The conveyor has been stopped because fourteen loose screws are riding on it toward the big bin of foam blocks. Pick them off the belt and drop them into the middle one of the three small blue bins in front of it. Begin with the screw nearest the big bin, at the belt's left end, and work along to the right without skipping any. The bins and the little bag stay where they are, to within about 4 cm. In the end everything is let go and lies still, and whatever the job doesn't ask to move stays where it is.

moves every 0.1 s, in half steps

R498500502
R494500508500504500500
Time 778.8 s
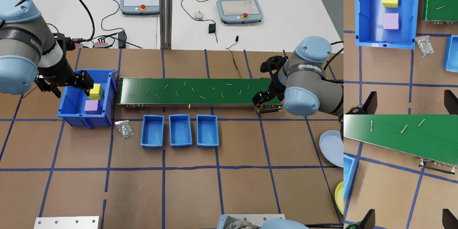C563 R598685358509599509596488525088 L425656345501600501600499508088

R486498518500506502500
R477496531500512502500
R465496543502516504500
R452496557502522504500
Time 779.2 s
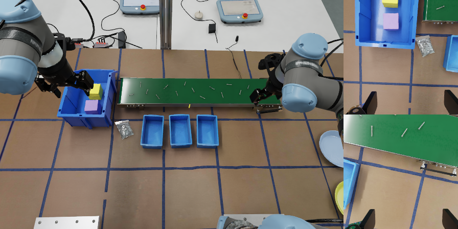C563 R595685361509599509597489521088 L425656345501600501600499508088

R438496568502526504500
R426498578502532506500
R412500588500536506500
R397504595500540508500
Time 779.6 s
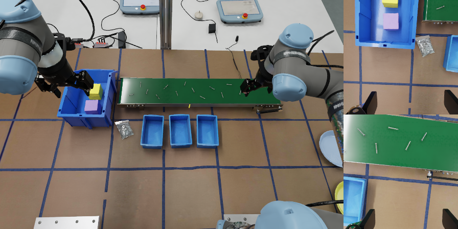C563 R587685369508599508599491509088 L425656345501600501600499508088

R381508601500542508500
R367512602500546508500
R351518604500548508500
R337524604500550508500
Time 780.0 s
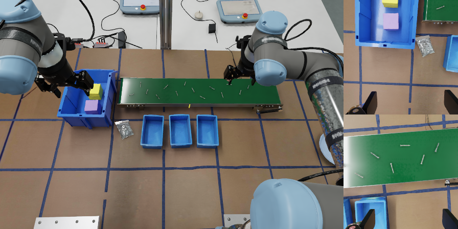C563 R574686380506600507600494493088 L425656345501600501600499508088

R323530601500552508500
R309538595500554508500
R298544589500556508500
R286550578498556508500
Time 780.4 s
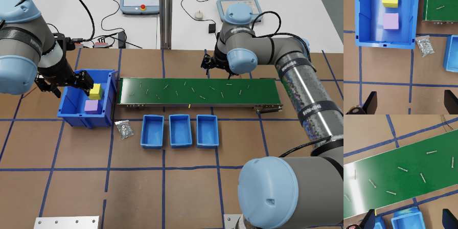C563 R550690393504600506595498469088 L425656345501600501600499508088

R278556568498556508500
R270562556498556506500
R267568544498556506500
R267572530498556506500
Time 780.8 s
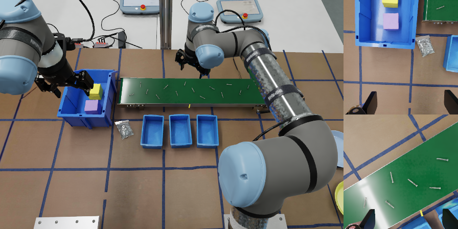C563 R523697401503600504585500447088 L425656345501600501600499508088

R267576518496554506500
R272578506496552504500
R278578494496550504500
R286578484498548504500
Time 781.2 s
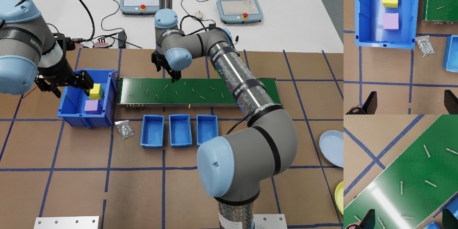C563 R499705403502600502573500432088 L425656345501600501600499508088

R299576477498546504500
R313574469498542502500
R329570465498538502500
R347564462498534502500
